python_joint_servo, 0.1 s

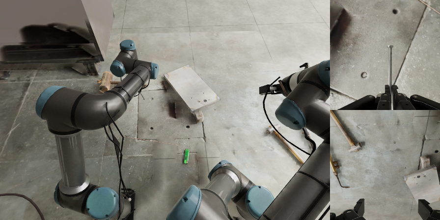R joints 44 -128 110 -94 -71 -42, 368 -368 438, 48 -2 -88, 1 100 -2, 88. L joints 73 -60 84 -108 -96 -43, 646 223 113, -13 -6 -99, -45 89 1, 6. Camera -110 43 1075, 53 2 -84, 0 -100 -2
right.servo_j([0.768, -2.226, 1.922, -1.647, -1.234, -0.729])
right.gripper.move(0.088)
left.servo_j([1.280, -1.044, 1.465, -1.887, -1.667, -0.753])
left.gripper.move(0.006)

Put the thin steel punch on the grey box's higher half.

left.servo_j([1.276, -1.041, 1.461, -1.886, -1.667, -0.758])
left.gripper.move(0.000)
